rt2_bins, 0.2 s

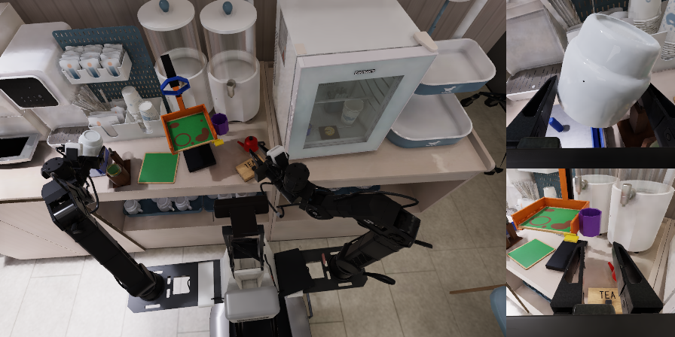R 292 -60 265, 86 50 0, 50 -86 0, 28. L 449 520 150, 99 -1 -16, -5 -97 -24, 81. Camera -162 -17 917, 51 -4 -86, -10 -100 -2

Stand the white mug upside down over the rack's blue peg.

0 128 128 128 128 128 128 189 133 142 120 111 126 128 152
